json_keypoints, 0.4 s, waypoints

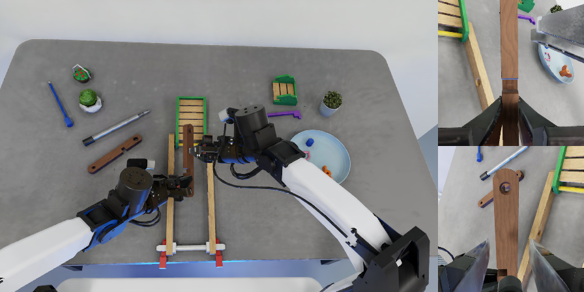R 346 -7 186, 29 71 -64, 32 -70 -64, 36. L 290 23 142, 57 -65 -50, -27 -72 63, 14. Camera 3 -1 842, 48 -7 -88, -1 -100 8
{"right": {"points": [311.0, -92.8, 262.5, 336.9, 12.3, 203.6, 354.5, -26.7, 168.1]}, "left": {"points": [221.7, 101.8, 201.8, 285.1, 11.2, 152.5, 294.4, 35.6, 131.0]}}

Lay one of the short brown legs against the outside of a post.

{"right": {"points": [304.4, -104.4, 272.2, 329.1, 1.0, 213.3, 346.9, -38.1, 177.5]}, "left": {"points": [216.3, 118.4, 203.1, 279.6, 39.8, 137.4, 284.0, 55.6, 125.8]}}
